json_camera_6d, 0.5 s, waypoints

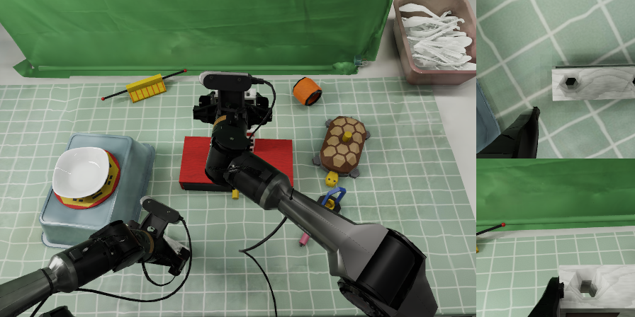R -6 -121 710, 5 -53 85, 100 3 -4, 82. L -164 194 780, 13 23 96, 88 42 -22, 99. Camera 848, -2 -45 -89
{"right": {"position": [-0.006, -0.121, 0.710], "rotation": [0.006, -0.846, -0.532, 0.999, 0.030, -0.037], "gripper": 0.082}, "left": {"position": [-0.164, 0.194, 0.780], "rotation": [0.456, -0.878, 0.148, 0.881, 0.420, -0.220], "gripper": 0.099}}

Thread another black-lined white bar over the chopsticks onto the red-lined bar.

{"right": {"position": [-0.004, -0.112, 0.728], "rotation": [0.007, -0.841, -0.541, 0.999, 0.032, -0.036], "gripper": 0.042}, "left": {"position": [-0.164, 0.194, 0.780], "rotation": [0.455, -0.878, 0.150, 0.881, 0.419, -0.220], "gripper": 0.099}}
